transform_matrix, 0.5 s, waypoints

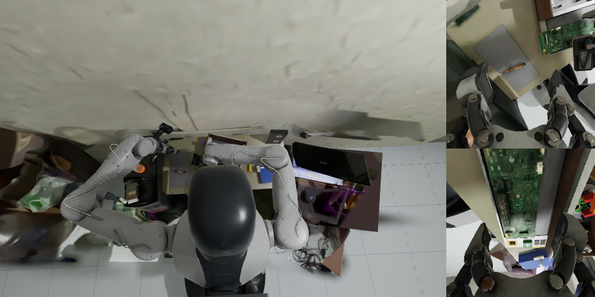R 361 34 67, 0 2 -100, 96 -27 0, 91. L 433 260 206, 21 -36 -91, -51 -83 21, 77. Camera 70 -22 1280, 31 0 -95, -5 -100 -2
right matrix: 0.268 0.963 0.002 0.361 0.963 -0.268 0.015 0.034 0.015 -0.002 -1.000 0.067; gripper: 0.091
left matrix: 0.833 -0.513 0.206 0.433 -0.424 -0.832 -0.357 0.260 0.354 0.210 -0.911 0.206; gripper: 0.077

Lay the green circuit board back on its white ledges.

right matrix: 0.282 0.959 0.006 0.357 0.959 -0.282 0.004 0.042 0.006 0.004 -1.000 0.061; gripper: 0.092
left matrix: 0.833 -0.514 0.206 0.433 -0.425 -0.832 -0.357 0.260 0.355 0.210 -0.911 0.206; gripper: 0.078
